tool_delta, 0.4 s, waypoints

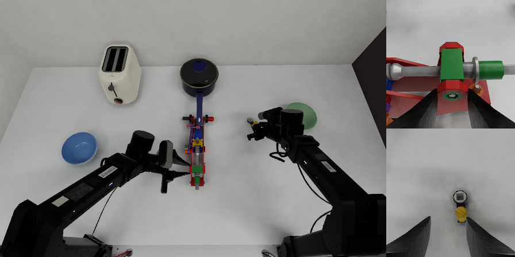R 237 745 380, -32 70 64, 93 12 34, 35. L -27 714 200, 88 47 -2, -3 0 -100, 26. Camera 805, -1 90 44, 100 1 0

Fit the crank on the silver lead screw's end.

R500515534496504486501 L500502501500500500474
